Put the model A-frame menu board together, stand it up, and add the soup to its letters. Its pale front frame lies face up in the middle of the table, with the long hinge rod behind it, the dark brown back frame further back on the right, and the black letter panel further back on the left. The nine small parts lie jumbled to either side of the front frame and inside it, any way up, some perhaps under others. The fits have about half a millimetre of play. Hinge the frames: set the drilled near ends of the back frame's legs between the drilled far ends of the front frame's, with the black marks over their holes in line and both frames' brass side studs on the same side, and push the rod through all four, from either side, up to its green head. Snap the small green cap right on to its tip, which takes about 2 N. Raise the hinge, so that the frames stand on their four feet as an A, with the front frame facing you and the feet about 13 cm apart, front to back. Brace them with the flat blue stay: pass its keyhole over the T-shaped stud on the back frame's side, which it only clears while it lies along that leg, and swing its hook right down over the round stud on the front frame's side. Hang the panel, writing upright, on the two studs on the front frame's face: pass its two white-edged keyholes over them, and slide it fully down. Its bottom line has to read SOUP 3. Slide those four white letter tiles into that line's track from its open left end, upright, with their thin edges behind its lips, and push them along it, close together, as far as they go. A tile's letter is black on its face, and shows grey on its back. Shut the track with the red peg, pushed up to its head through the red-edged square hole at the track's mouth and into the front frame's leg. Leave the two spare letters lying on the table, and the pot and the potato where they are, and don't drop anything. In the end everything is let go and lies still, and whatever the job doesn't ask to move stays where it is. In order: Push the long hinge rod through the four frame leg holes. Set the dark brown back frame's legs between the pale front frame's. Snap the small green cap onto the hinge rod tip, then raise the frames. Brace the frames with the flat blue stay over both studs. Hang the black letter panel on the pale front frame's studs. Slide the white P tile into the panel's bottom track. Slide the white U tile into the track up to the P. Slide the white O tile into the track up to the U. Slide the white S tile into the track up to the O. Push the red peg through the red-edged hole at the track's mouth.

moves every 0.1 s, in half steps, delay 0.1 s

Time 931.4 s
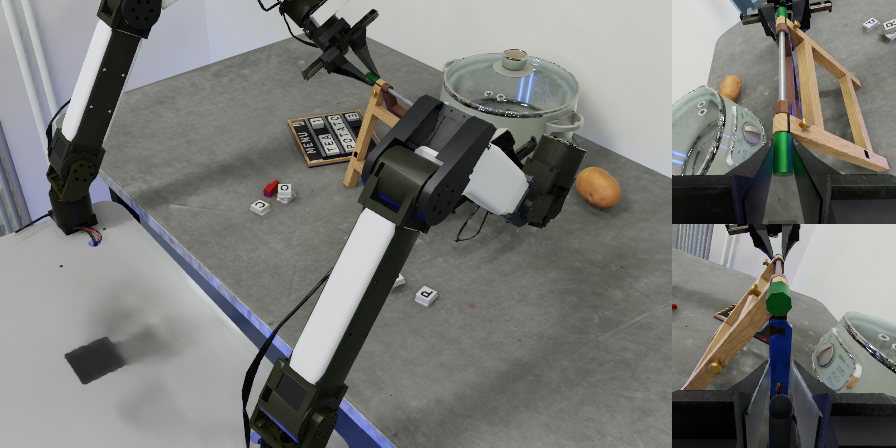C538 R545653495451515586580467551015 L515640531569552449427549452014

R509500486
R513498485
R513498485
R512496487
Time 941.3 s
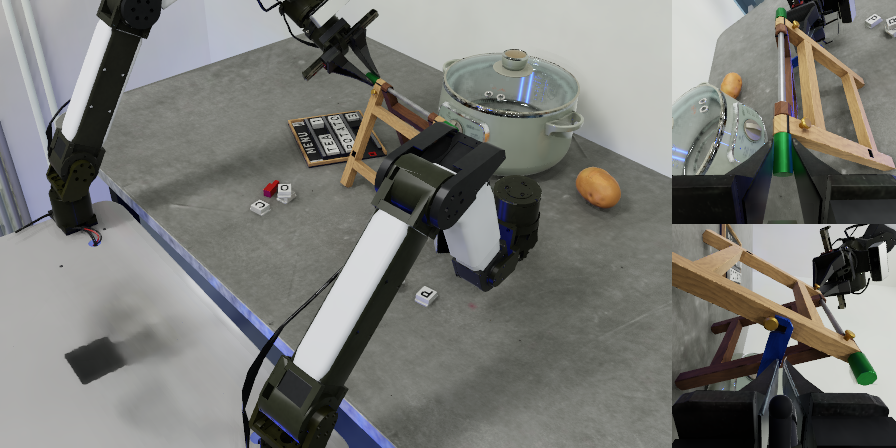C538 R542657494461496592495400494002 L515640532569552450428550452013

R492516500494496506500
R492516498494498506500
R492516498494498506500
R492516500494498506500
R492516500492496506505
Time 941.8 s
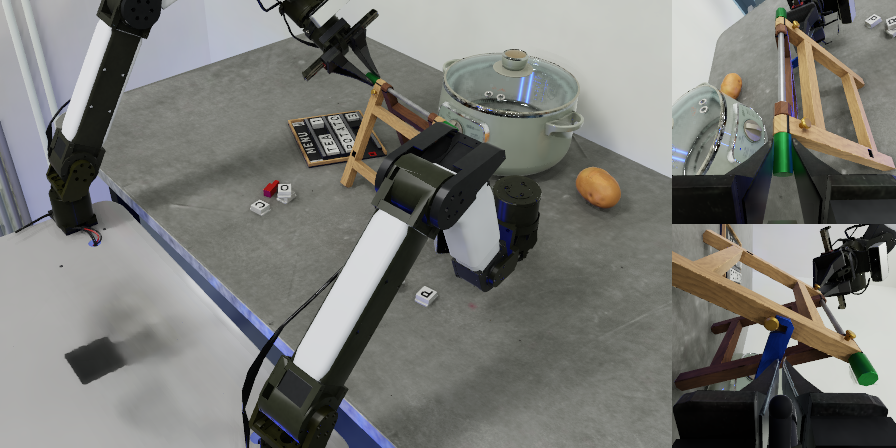C538 R542657494461496592496400494001 L515640532569552450428550452013

R494512498494496505506
R494510498494496505506
R494510498497498503505
R494510498497498503505
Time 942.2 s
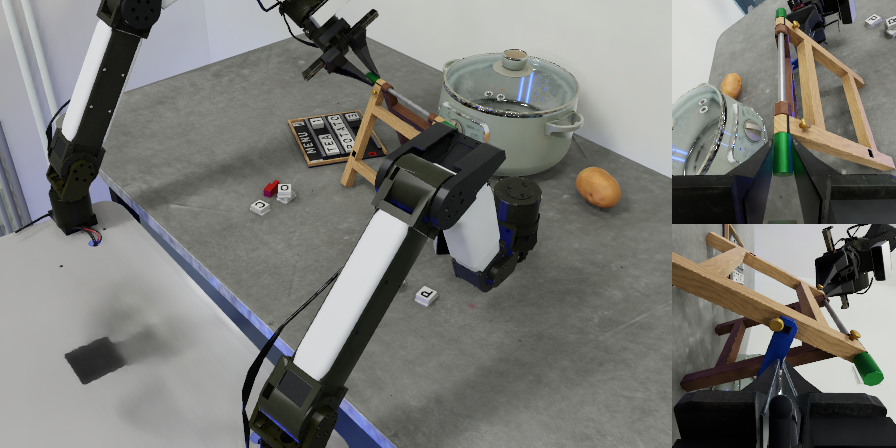C538 R542658494461497592496400495001 L515640532569552450428550452013

R494508498497498503505
R494508498496498505505
R494508498496498505500
R494508500497498503500
R494508498497498503500
R494508498
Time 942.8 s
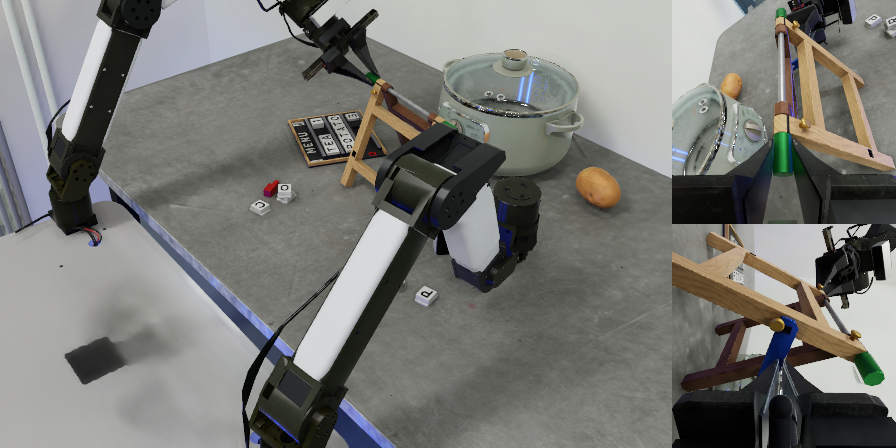C538 R542658494461497592497400495002 L515640532569552450428550452013

R494506498
R496502499
R503496497 L500498508
R503496497 L500498508
